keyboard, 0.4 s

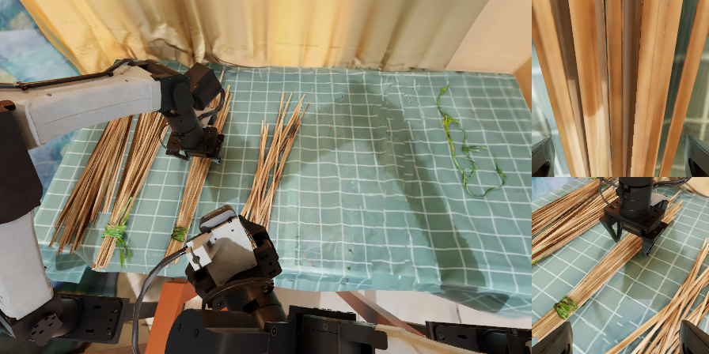R -79 379 88, -43 46 78, 87 -1 49, 65. L -180 543 321, 0 100 0, 99 0 -13, 78. Camera 564, -3 90 43, 100 4 0

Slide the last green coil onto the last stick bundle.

L> r3 z4
